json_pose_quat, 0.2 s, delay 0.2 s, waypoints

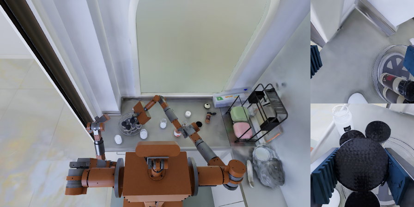R 480 162 147, -26 65 -71, 93 37 0, 41. L 467 385 167, 56 -1 -83, 51 -79 35, 88. Camera -171 28 1332, 57 -3 -82, -2 -100 3
{"right": {"position": [0.480, 0.162, 0.147], "rotation": [0.314, -0.519, -0.766, -0.212], "gripper": 0.041}, "left": {"position": [0.467, 0.385, 0.167], "rotation": [0.098, 0.906, 0.308, 0.274], "gripper": 0.088}}

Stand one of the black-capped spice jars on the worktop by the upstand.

{"right": {"position": [0.485, 0.159, 0.188], "rotation": [0.316, -0.524, -0.761, -0.214], "gripper": 0.000}, "left": {"rotation": [0.096, 0.906, 0.308, 0.274]}}
